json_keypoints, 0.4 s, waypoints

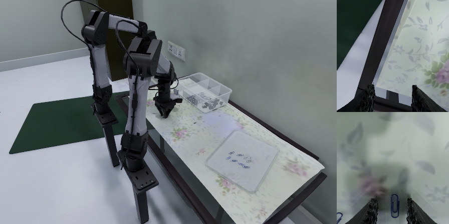R 256 24 13, 0 1 -100, 14 -99 -1, 28. L 273 299 126, 0 0 -100, 34 -94 0, 36. Camera -153 -679 631, 42 69 -59, 85 -52 0
{"right": {"points": [256.0, 23.5, 133.1, 252.5, 48.2, 13.3, 259.0, 0.3, 13.0]}, "left": {"points": [273.8, 299.1, 245.7, 283.0, 272.7, 125.8, 264.0, 325.0, 125.7]}}

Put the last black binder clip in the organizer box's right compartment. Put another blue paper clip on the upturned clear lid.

{"right": {"points": [255.0, 21.8, 131.9, 253.2, 31.2, 11.8, 256.1, 11.4, 11.9]}, "left": {"points": [273.9, 299.1, 245.8, 282.9, 272.7, 125.8, 264.0, 324.9, 125.8]}}
